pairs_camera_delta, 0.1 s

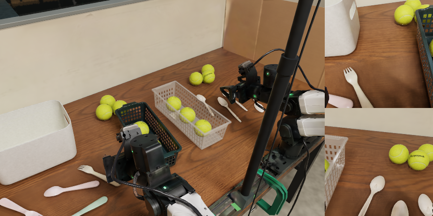R 260 -89 939, -56 -29 78, 80 -45 40, 92. L -111 125 684, -53 -20 82, 84 -24 48, 92. Camera 655, 1 -80 -60

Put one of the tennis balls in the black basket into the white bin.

R: position x=-4 y=-45 z=+58 rotation rx=-10.3 ry=+7.2 rz=+2.9 | L: position x=+14 y=-29 z=+9 rotation rx=-12.0 ry=+5.6 rz=+10.6
